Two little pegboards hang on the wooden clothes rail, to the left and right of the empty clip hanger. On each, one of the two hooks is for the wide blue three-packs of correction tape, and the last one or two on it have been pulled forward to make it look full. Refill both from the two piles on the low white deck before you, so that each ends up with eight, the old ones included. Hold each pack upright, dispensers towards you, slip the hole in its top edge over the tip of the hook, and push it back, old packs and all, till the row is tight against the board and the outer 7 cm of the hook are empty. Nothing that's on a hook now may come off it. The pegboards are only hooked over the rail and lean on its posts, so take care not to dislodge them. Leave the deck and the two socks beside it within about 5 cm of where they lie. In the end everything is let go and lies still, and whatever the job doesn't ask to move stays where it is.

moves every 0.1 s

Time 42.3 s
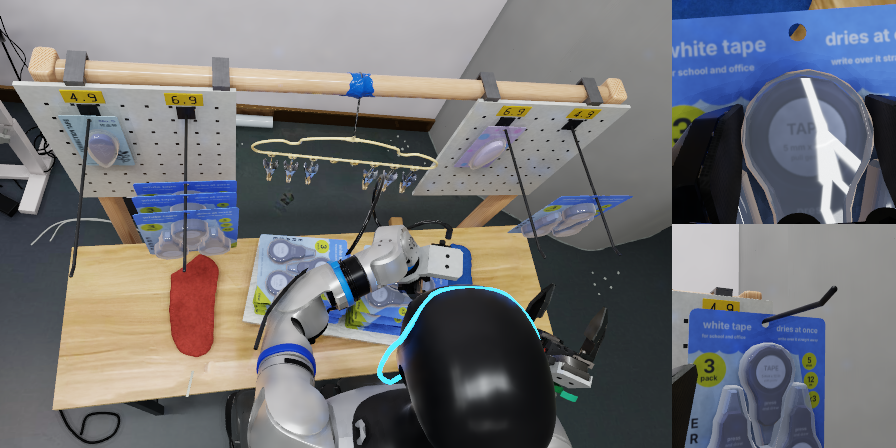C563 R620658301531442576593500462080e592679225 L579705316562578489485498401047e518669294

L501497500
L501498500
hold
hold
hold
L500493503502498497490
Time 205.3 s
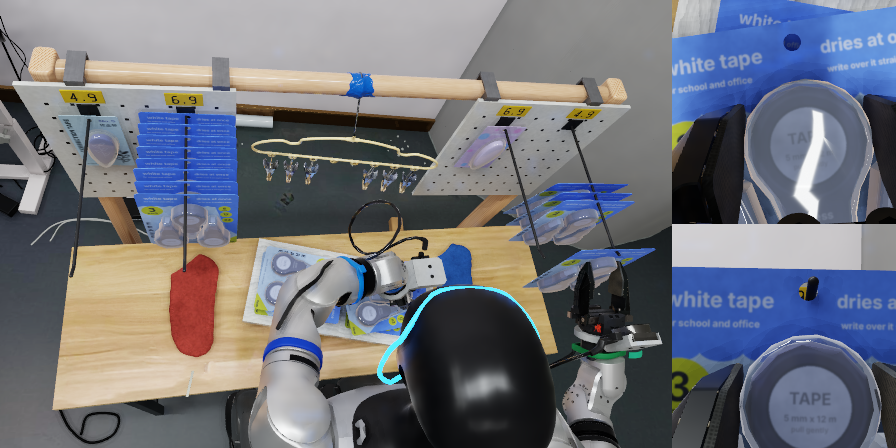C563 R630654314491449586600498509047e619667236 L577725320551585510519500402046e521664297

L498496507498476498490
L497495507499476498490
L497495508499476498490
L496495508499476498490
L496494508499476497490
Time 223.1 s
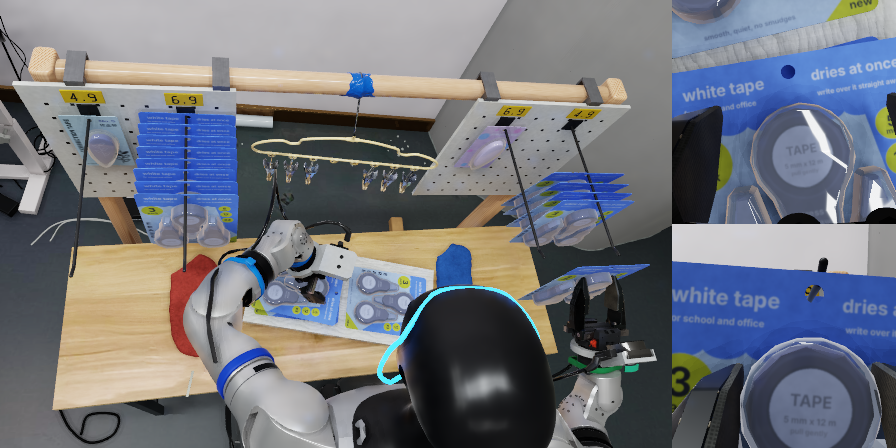C563 R629657309489448585599496511046e618667234 L537721319554583483473498404063e490664290

R504501501499502498490 L495501507501502503500
R504501499498502498490 L497500504
R504500498498502498490 L499499503
R504500498 L499499502
R504499498 L499499503
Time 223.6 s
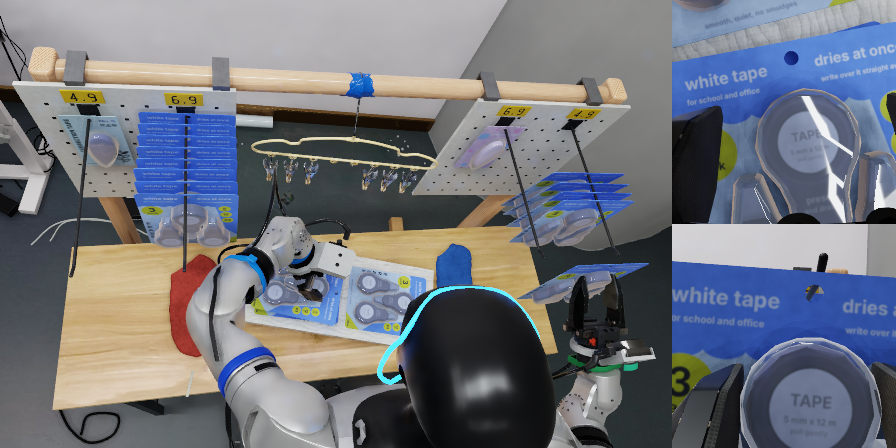C563 R630657309489448585599495510046e618667234 L536721320552584483472498404063e491664291

R504499499 L500499502
R503500499 L499500502
R502501500
hold
hold
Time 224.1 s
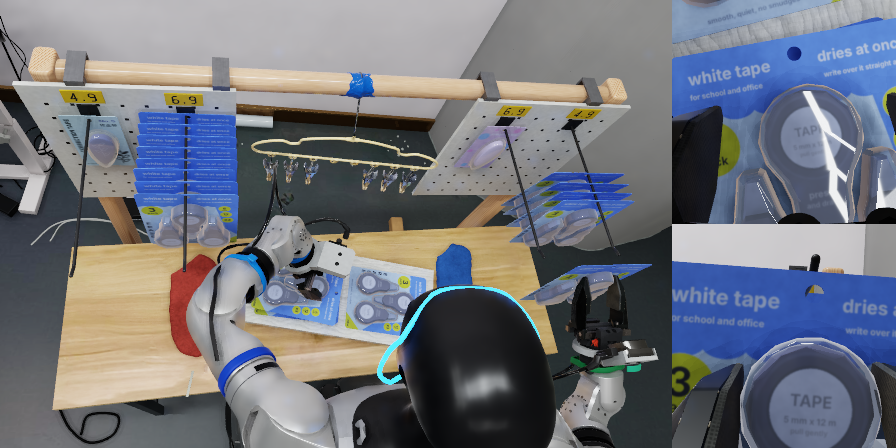C563 R630657309489449585599494509046e618666234 L536721320552584483472498404063e491664291

hold
hold
R501496500 L499506499500501499500
R501492501 L498513498500502499500
R501488501 L498517498
R500487502 L497519498
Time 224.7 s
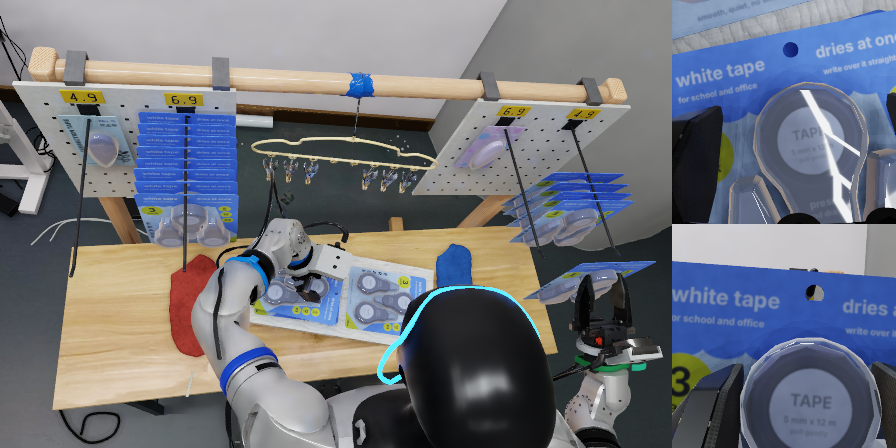C563 R631656309488450586599493509046e619665234 L536724320552583482470498405063e493665291

R500490502 L497515499
R500493502 L498511499
R500496502 L498507499500500501495
R500498503 L499504499499500501495
R500499503 L499503498499500501466
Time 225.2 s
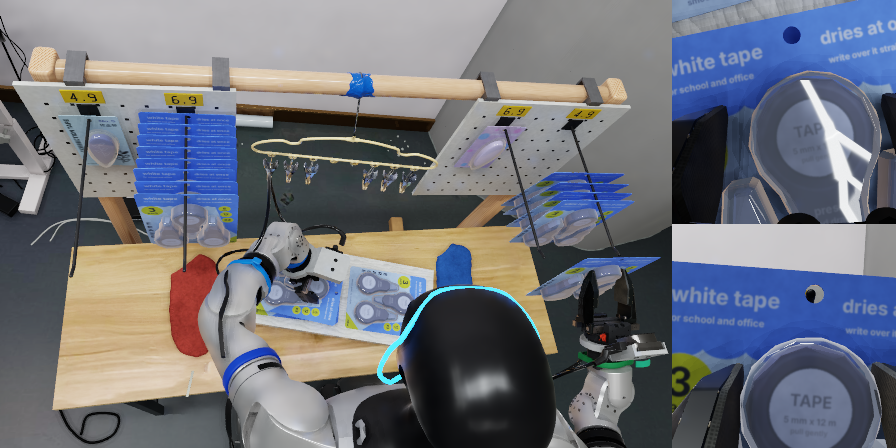C563 R631653310489450586599494509046e620664234 L535728320552584482470498405053e495667291

R499499504 L499502498499500500469
R500500505 L499501499500500500482
R500500506 L499501499500500500482
R499501506 L499498499500500500482
R499502506 L499495498
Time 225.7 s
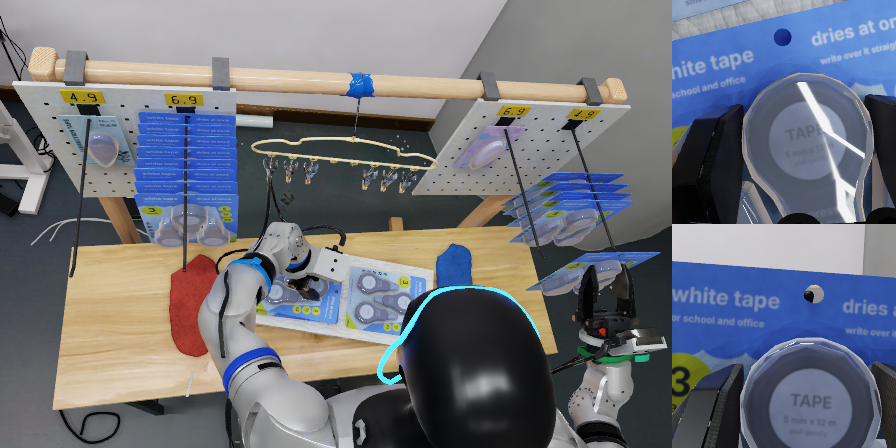C563 R631653312489449586599494509046e620664235 L535728320551584482470498405047e494667291

R499503506 L498489498499496498490
R499503505 L498483499498492496490
R499502503 L500479498497486492490
R499501502 L500479497496481490490
L502481497495478489490
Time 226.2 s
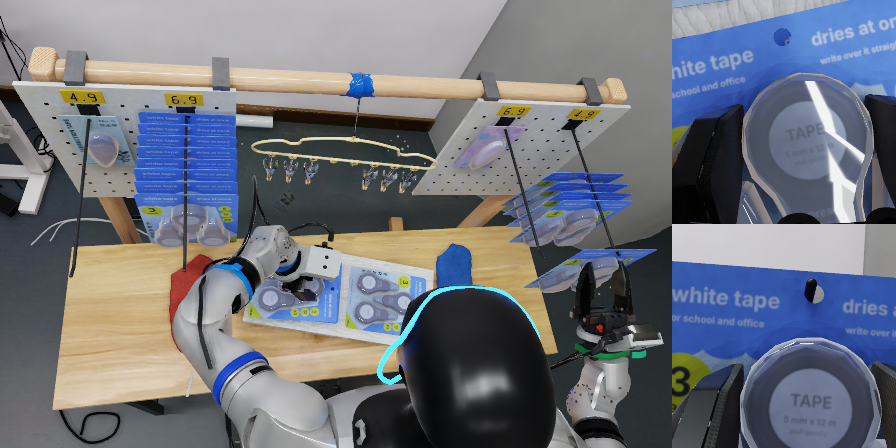C563 R631654314489450586599494509046e620665236 L532722318558580489486496401047e487665287

L505482498495477489490
L510482499496477490490
L512482499496477491490
L514483499496477493490
L514484499495477494490
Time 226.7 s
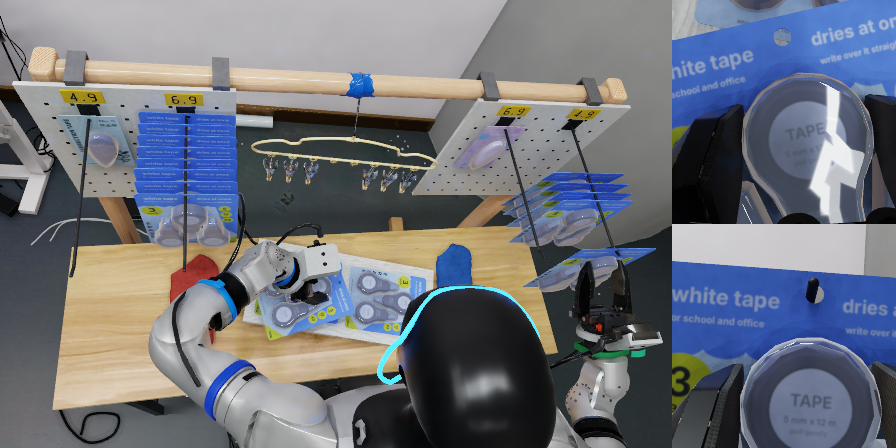C563 R631654314489450586599494509046e620665237 L535717317568573506520490402047e481664282

L514486498495476496490
L514488498494476497490
L514491498494476500490
L516492499494477501490
L519496501495477503490
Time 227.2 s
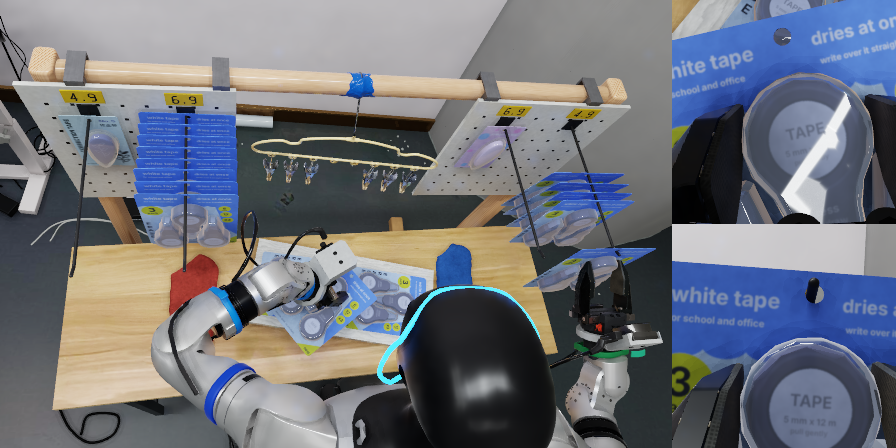C563 R631654314489449586599494509046e620665237 L542714318562574526553485417047e483668281

L519498504495477504490
L522503508495477505490
L521507512495477506490
L524513514496477508490
L526516515497478508490
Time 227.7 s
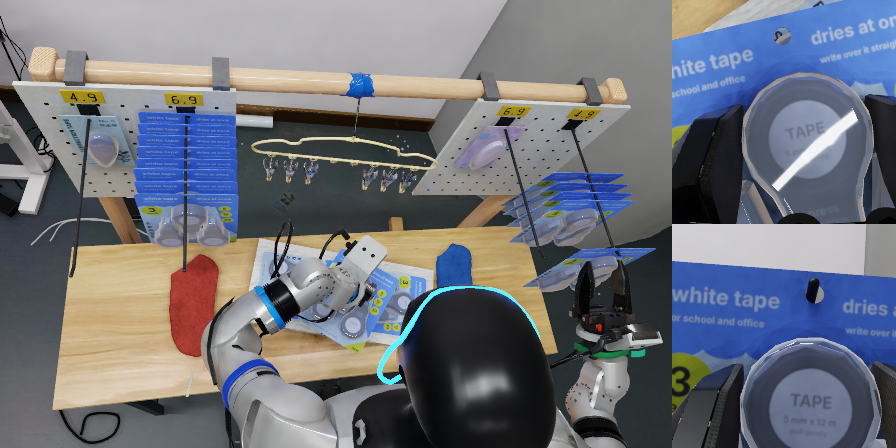C563 R631654314489449586599494509046e620665237 L553716322544581539578487439047e497676284

L523518514499479509490
L519518511500482509490
L514516509501486508490
L508511508502490506490
L508509505502493504490
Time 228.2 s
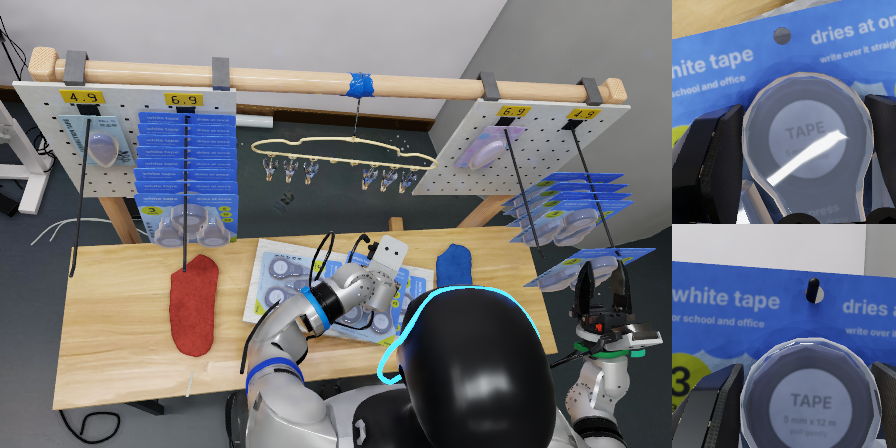C563 R631654314489449586599494509046e620665237 L561723326527585546590494458047e512679286

L509507504502494503490
L510505504502495503490
L510504503502496502490
L509504502502496502490
L507502501502498501490
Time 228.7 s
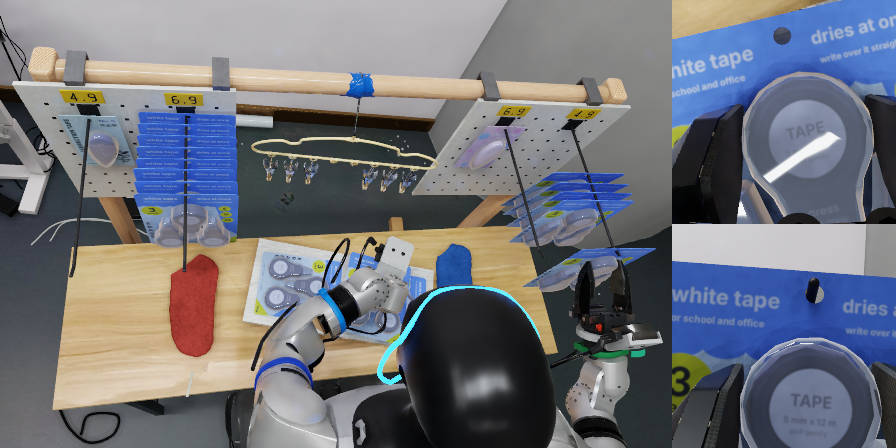C563 R631654314489449586599494509046e620665237 L564726328519585549594499466047e518679286

L504503501
L503504500
L504503500
L505501499
L505500498
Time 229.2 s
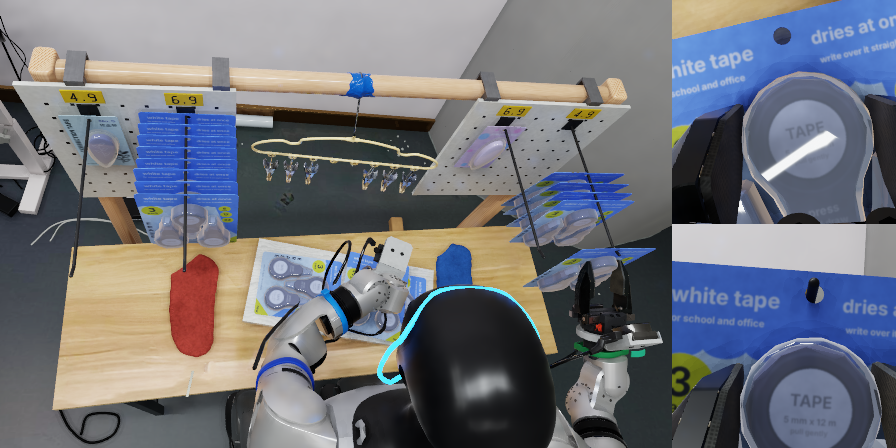C563 R631654314489449586599494509046e620665237 L563728328517585550595500468047e519679285

L505499497
L504499497
L504499497
L504499497
L503500498
L502500499
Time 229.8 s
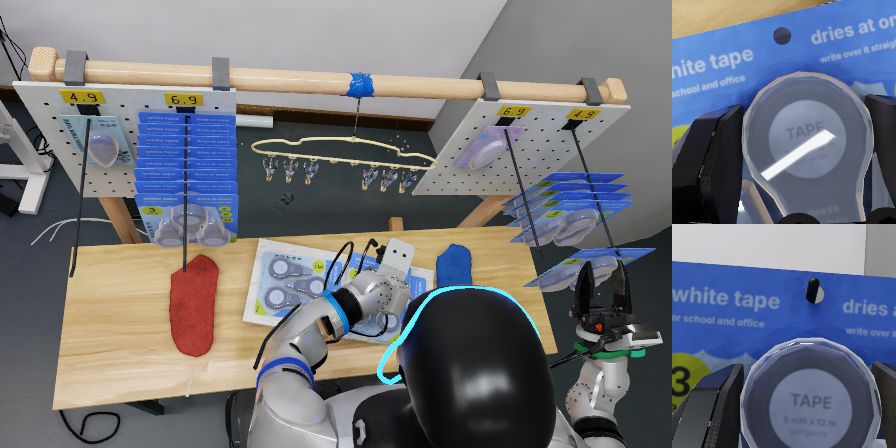C563 R631654314489449586599494509046e620665237 L564728328518585550594500466047e519679285

hold
hold
hold
R500502504 L500500500500499500518
R500503508 L500500500500499500518
R499504516501500500490 L500498500500500500514
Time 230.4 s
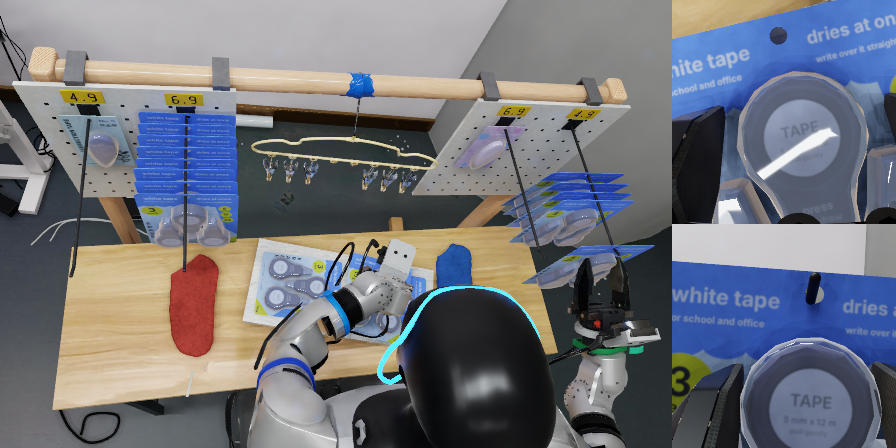C563 R630654315489449585599494509046e620666238 L565728328518585550594500466061e520679285

R498503521 L499496501500502500500
R498502528501500500490 L499488500499507500500
R498503531 L500481501499511500500
R498502534501500499490 L492478502500506499500
R498503534 L484478503501501498500
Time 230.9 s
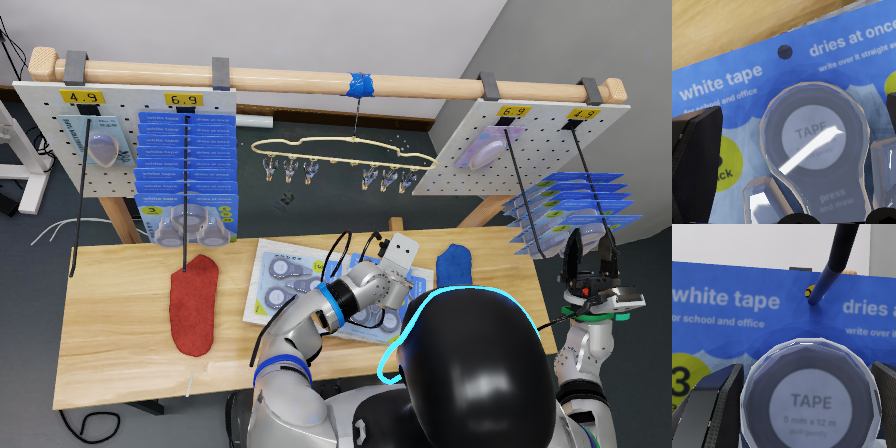C563 R629654329489446583599494509046e621671250 L563722329522584549591501458063e516678287

R498503525 L473480504503495497500
R499503515 L467481504504494496500
R499503508 L472485503503495497500
R499501505500500501519 L472488501503495497500
R498501502500499501519 L466494499503493497500
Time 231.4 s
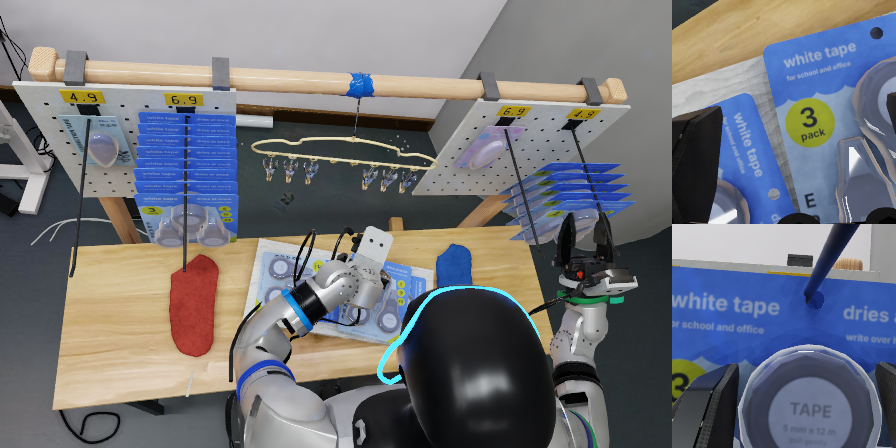C563 R629655334489446584599493509050e620672256 L551717329521581555593500464063e506680284

R498500501500499500514 L467496498503493497500
R498501496 L468495498504493497500
R499503491 L466496496504493497500
R499502489 L467497497504493498500
R492511488496501501500 L473499497504493498500
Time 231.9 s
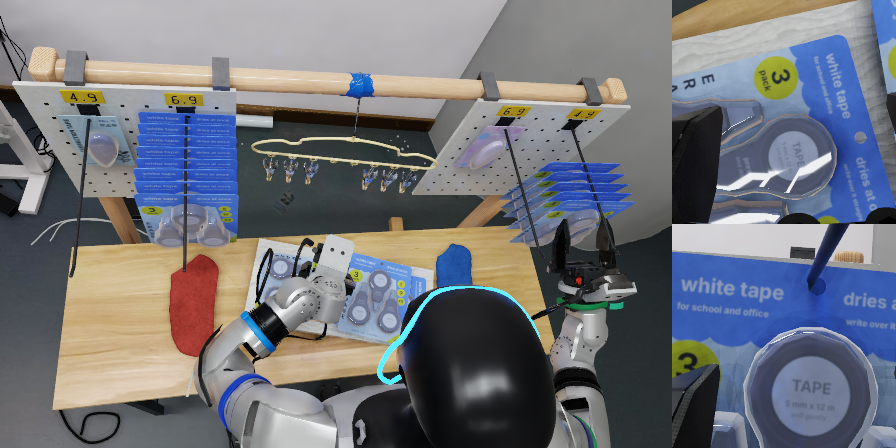C563 R629657332489448585599493509064e620672253 L535717326516579560597499475063e493681275

R484521487492502501500 L477501496503494498500
R479525488490501501500 L476504497503494499500
R476526489490501501500 L484503499503495499500
R476529489488501501500 L490504500502496500500
R474533488486501501500 L492505500502497501500
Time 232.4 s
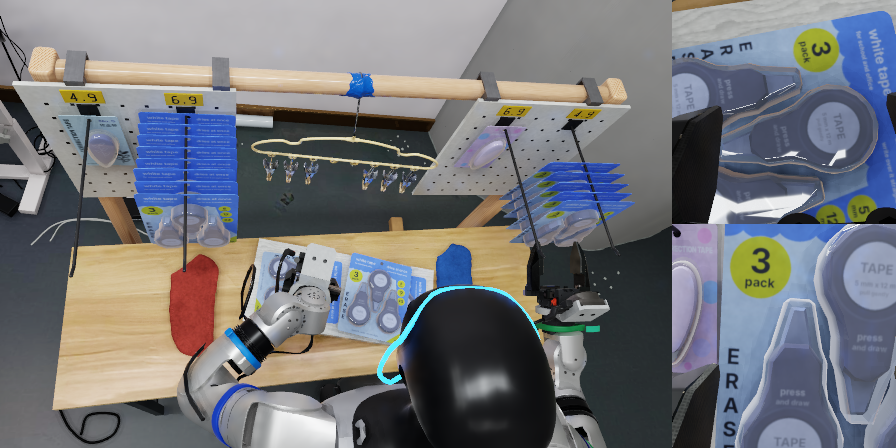C563 R622667326493461592600496506064e619672244 L529719323513577562598498481063e489682269

R481523491490501501500 L493505500
R479523493490501501500 L494503500
R477528494487502502500 L494502500
R472534492484502502500 L494502500
R471535495484502502500 L495501500
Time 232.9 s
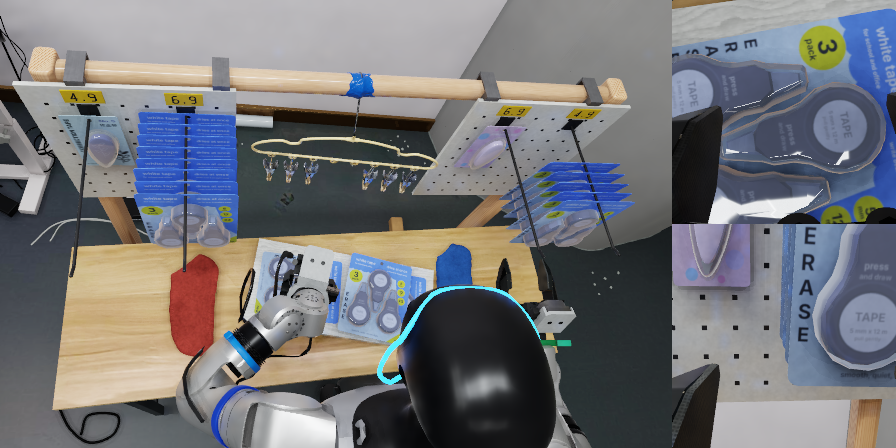C563 R613681322497481598600498502064e616671237 L528720323513576564598499482063e488682268

R469535497483501502500 L496501500
R471533498484501502500 L495501500
R470533500483502502500 L497501500
R469533502482502502500 L498501500
R470529503484501502500
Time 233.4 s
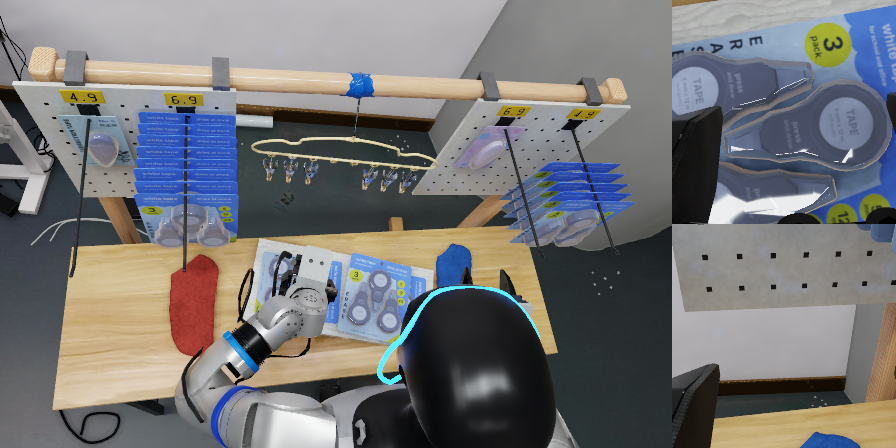C563 R602694323501506600600499499064e614673237 L527721323512576563598499482063e488682268

R469529504483501502500
R468530505481502502500
R471525504483501502500
R470526503481501503500
R467527504479502503500
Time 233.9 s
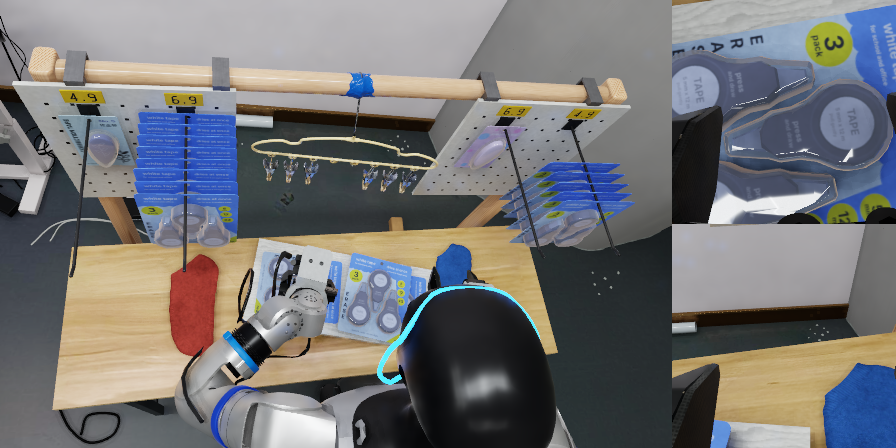C563 R591705326505530595600499495064e612679244 L527721323512576563598499483063e488682268

R472521502483501503500
R470521500482500502500
R468521501479500502500
R461522503476500503500
R463522500475500503500
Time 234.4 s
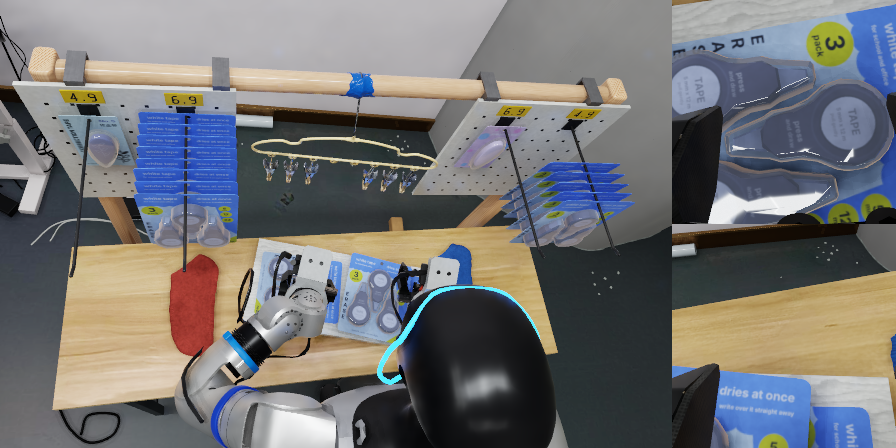C563 R580711329507552585600499492064e605685255 L527721323512576563598499483063e488682268

R475517497482499502500
R480514496483499502500
R481511497485499502500e477506517
R478509499485499503500e474505519
R485507498489499501500
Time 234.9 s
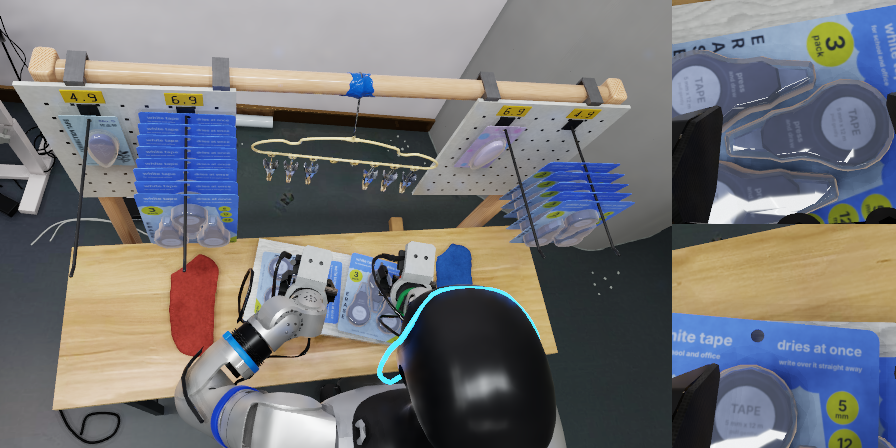C563 R571718329508573567599499490064e595688265 L527721323512576563598499483063e488682268

R487506498491499501500
R485505498492498502500
R485504499492498502500
R484503499493498502500
R486502498495498502500
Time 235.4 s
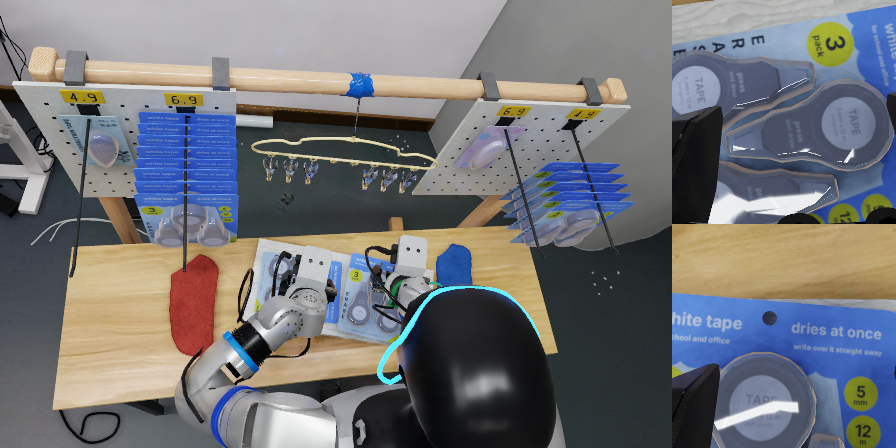C563 R569720328509581558599497489064e590688269 L527721323512576563598499483063e488682268

R485502499495498502500
R485501499494498502500
R486500500496497502500
R489499499498497502500
R490498500500497502500
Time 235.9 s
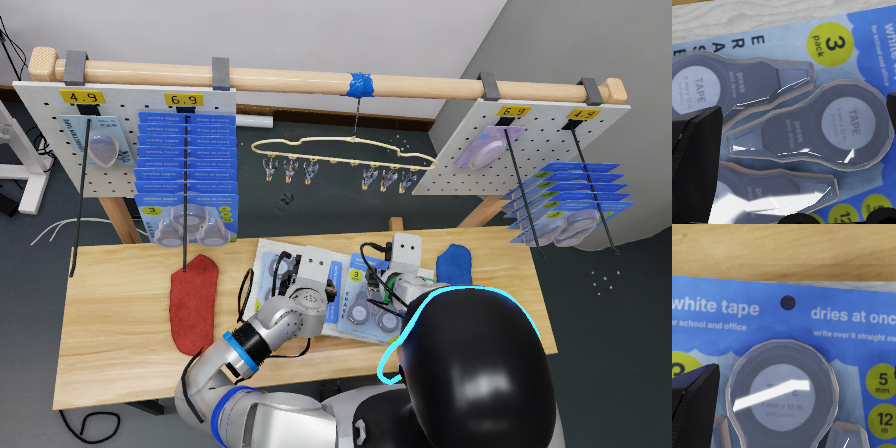C563 R567721328509585552599497488064e588688271 L527721323512576563598499483063e488682268

R490497501501497502500
R490497501501497502500
R490496501501497501500
R492497500
R495498500
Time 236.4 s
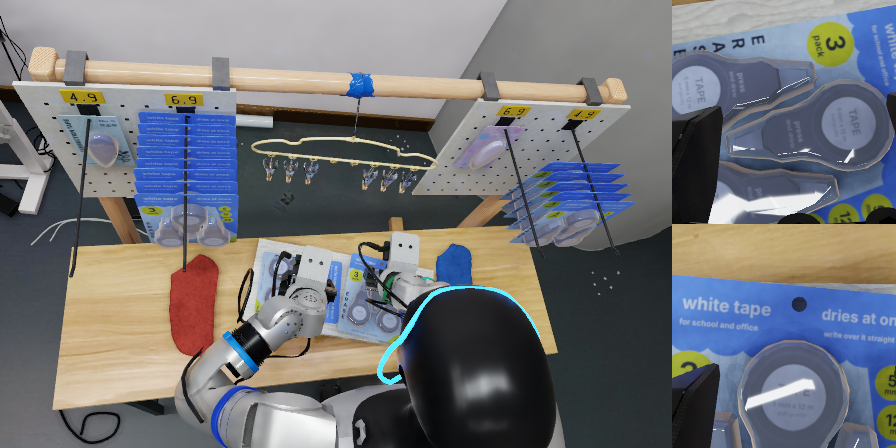C563 R565721328507585553599498490064e588688272 L527721323512576563598499483063e488682268

R497499500
R498499500
hold
hold
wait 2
R499506500
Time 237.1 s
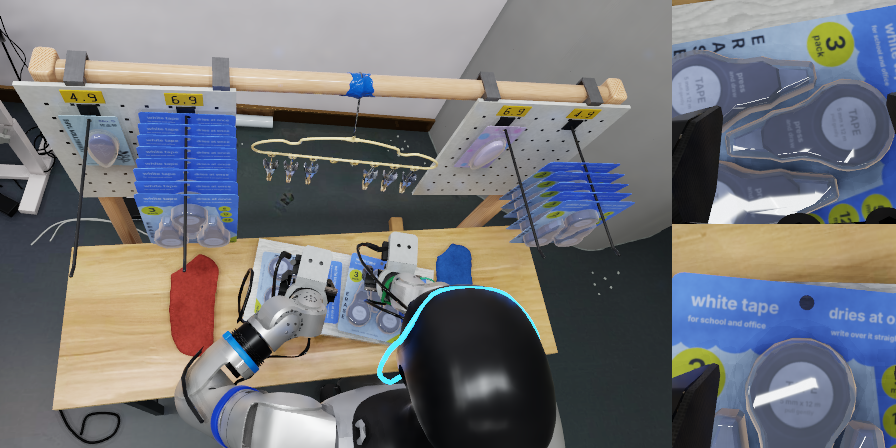C563 R565721328507585553600498491064e587688272 L527721323512576563598499483063e488682268

R498513500
R499518500
R502520498
R502516498
R503512498
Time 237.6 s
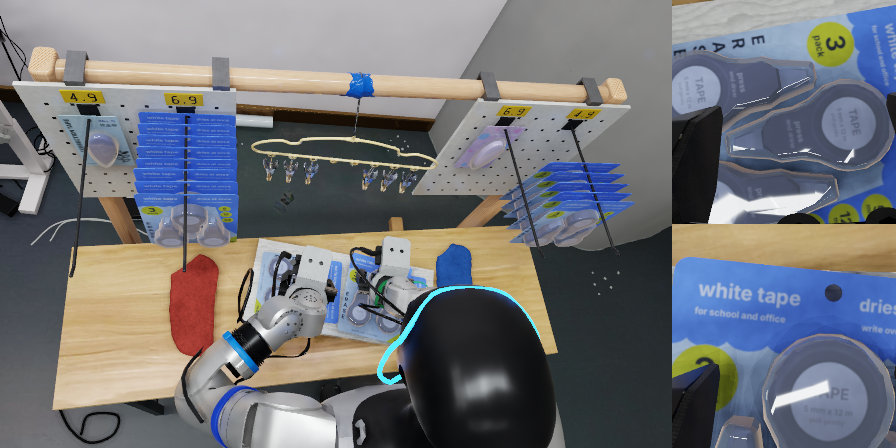C563 R563726328505584553600500491064e588688271 L527721323512576563598499483063e488682268

R503508499500500500495
R504506498499500500495
R504504498
R503504498
R504503498
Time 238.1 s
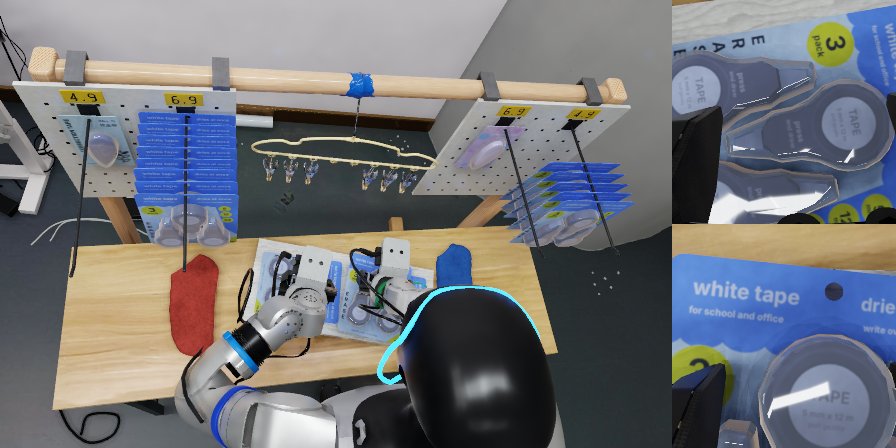C563 R563727328505584553600500492059e588688271 L527721323512576563598499483063e488682268

R504503498
R502502499500501499469
R502501499500501499469
R502501499500501499482
R501501499500500500483
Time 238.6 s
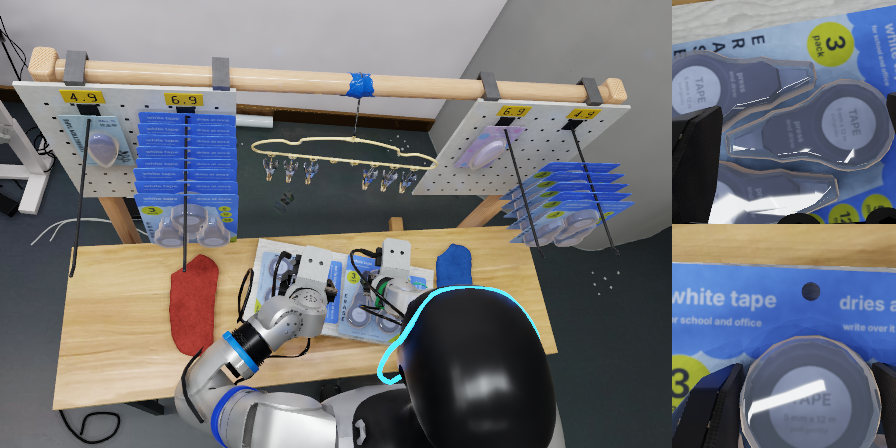C563 R563728328505584553600500491047e588688270 L527721323512576563598499483063e488682268

R501501499500500500483
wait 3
R500498500
R500495500501500499490
R500486500506500498490
R499477502512500498490
R497479504511499499490
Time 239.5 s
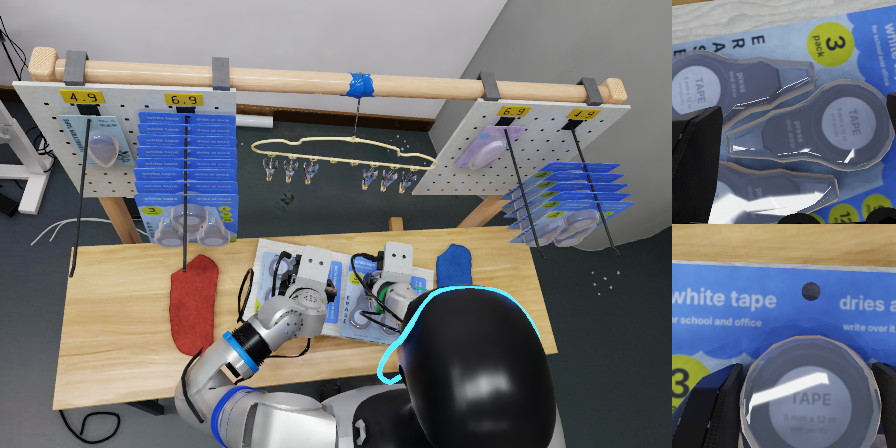C563 R564724327507581558600498491047e589689268 L527721323512576563598499483063e488682268

R497485505507500500490
R498493504
R498495504
R498496503
R498496503
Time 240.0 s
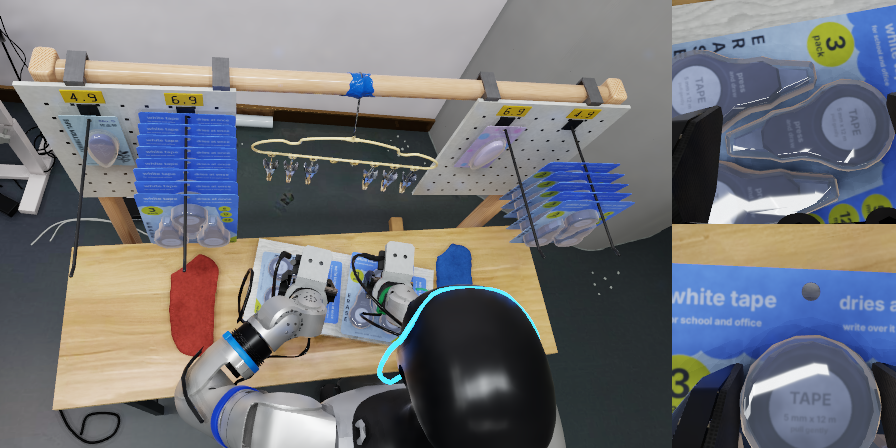C563 R564723327508579560600497491047e589689267 L527721323512576563598499483063e488682268

R499496503
R499497503
R499498502
hold
hold
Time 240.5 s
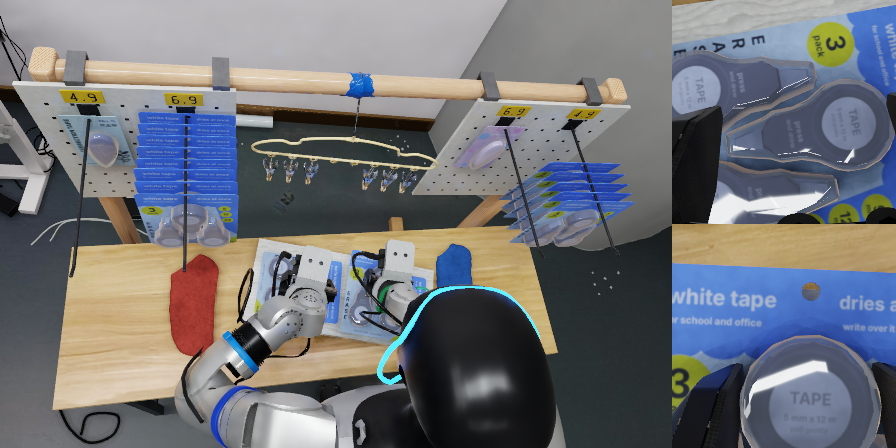C563 R564722328507578562600498491047e589689268 L527721323512576563598499483063e488682268

hold
R506491497504500500490 L500499499500504499500
R513483493509499500490 L500499497500508498500
R519474489515498500490 L502498495501514497500
R522469488518498500490 L503498495501517496500
R516471492516498501490 L503498495501515497500
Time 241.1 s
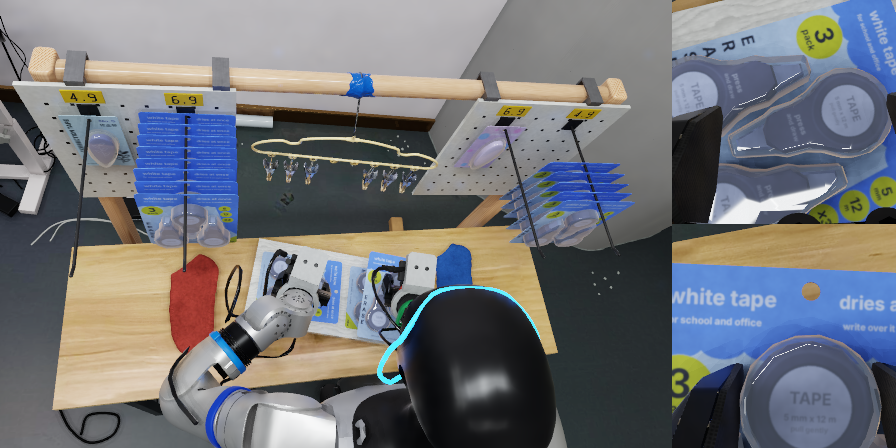C563 R572714324507568573600498492047e597688259 L526720322523576561595496468063e483678268

R516471492517498502490 L506499494501516497500
R521473490519498501490 L507499495502518497500
R521476491517499501490 L504499497502515498500
R521475492518499501490 L506499498502515498500
R525474492519500502490 L506500497501517499500
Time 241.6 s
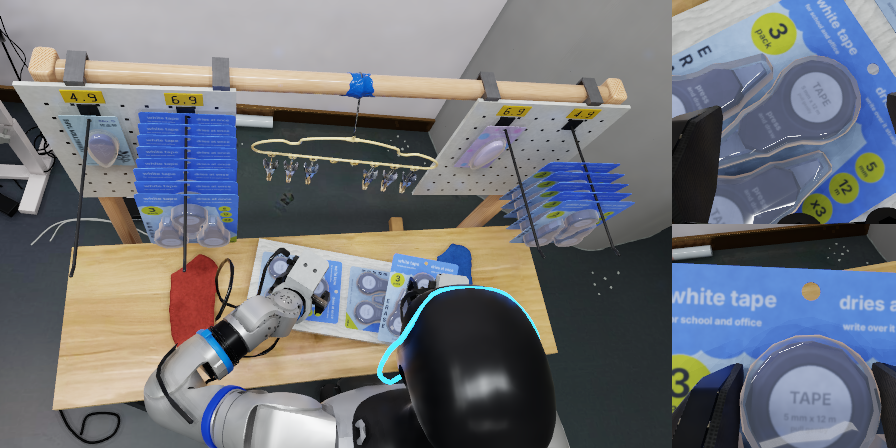C563 R581705319504549587600503494047e607682245 L529720320541573555584493447063e480674268

R525478494517501500490 L504501498501514500500
R526474496519500500490 L503502498502515500500
R529475493520498499490 L505502498502517499500
R528482492516499497490 L502501500502514500500
R528478492518499497490 L504502499502514500500
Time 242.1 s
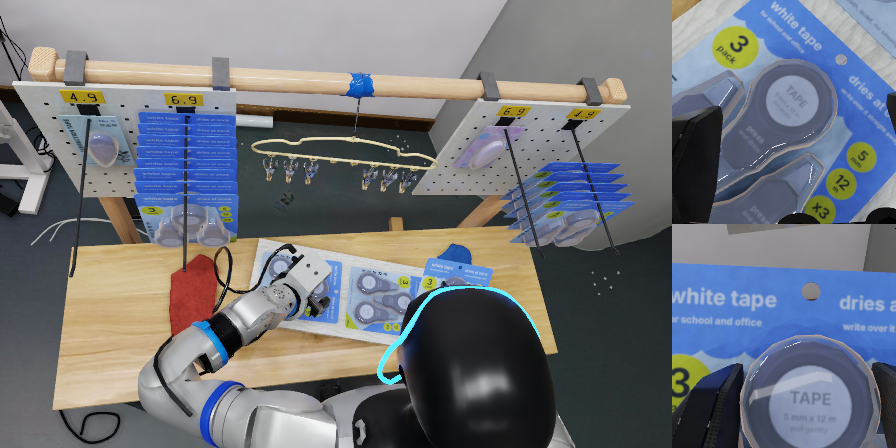C563 R591698316503529596600505496047e612673233 L531721319552572546571493430063e478672270

R530476489518497497490 L504502498502516500500
R528482488515498496490 L503501500502514501500
R528478489516498497490 L503501499502514501500
R530475487517498497490 L504501499502515501500
R531478485515498497490 L503500499502514501500
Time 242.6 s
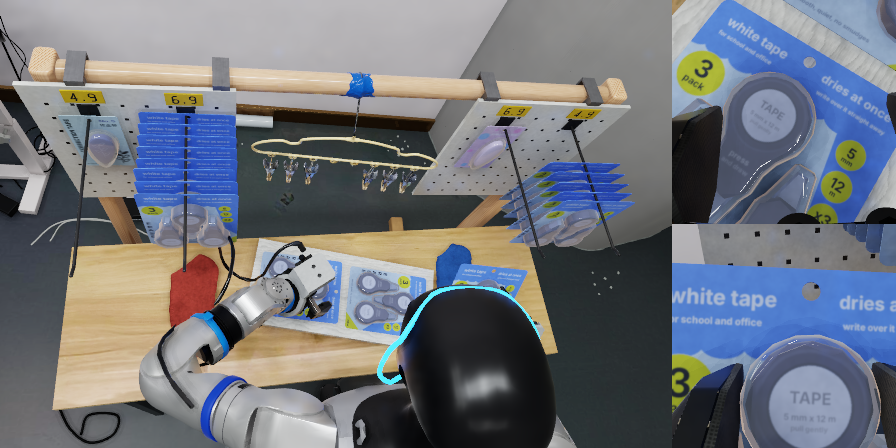C563 R602687312498501600600504502047e612667227 L534721318562571533552494415063e478670273

R532475487515499497490 L502500500502514502500
R532473486515499498490 L504500498502515502500
R533473486515500498490 L503500499502515502500
R534472487515501497490 L505499498501515502500
R535471487515501497490 L506498499501515503500
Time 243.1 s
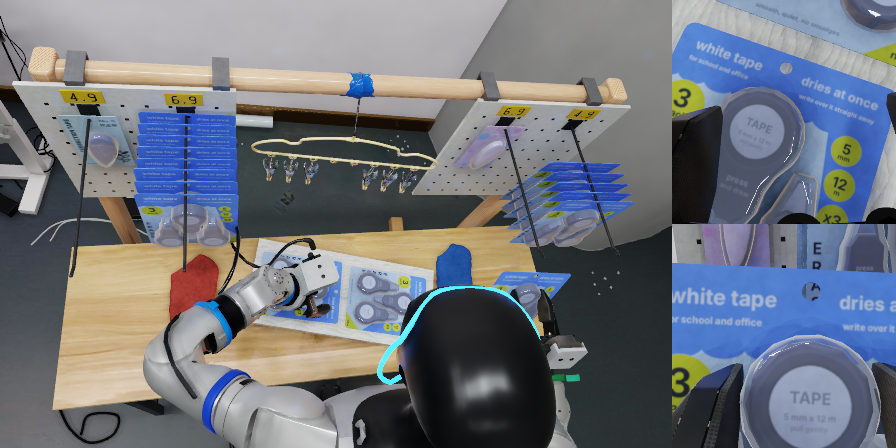C563 R613676308494478597600502507047e613665226 L536721317567572520532496405063e480668277

R534471488515500497490 L506498499502514503500
R535469489515500496490 L505499498502516504500
R536469490514501496490 L506499497501517505500
R530475492511502497490 L505499499501514504500
R526479494509502497490 L503501499501514506500
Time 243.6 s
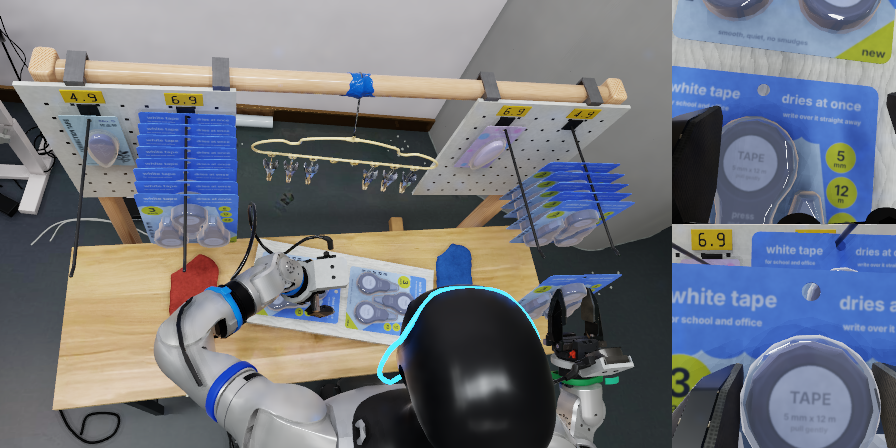C563 R624664306491458590600499510047e616665229 L538721315565575505509499400063e483667282

R523480496508501497490 L503502500502516507500
R520484497506501497490 L502501501502513505500
R517488500504502498490 L499505504501514506500
R515490502503502498490 L497506507501516507500
R511493504502502498490 L495507511502516507500
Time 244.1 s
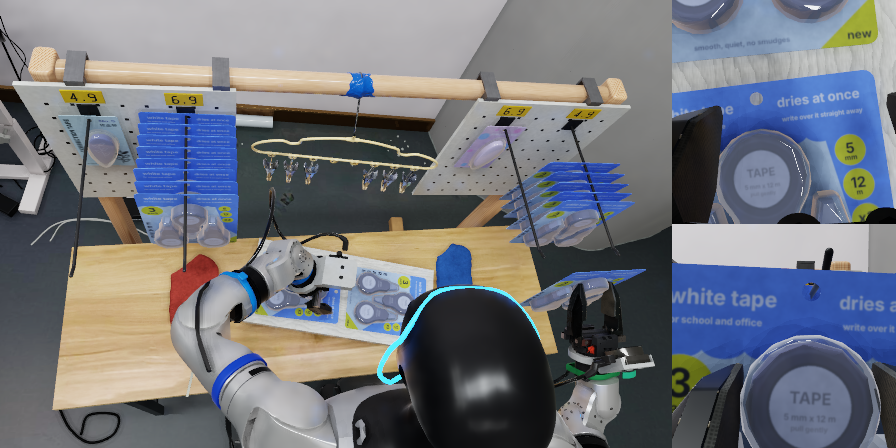C563 R629658307489449586599498511047e617666232 L539723316558581491485499401063e487666287

R509496503500502498490 L492507510501512505500
R507499502499502498490 L493505510500508504500
R506499502499502498490 L494503510500506503500
R506499502499503498490 L494502509501506502500
R506500502498503498490 L493502509501505501500
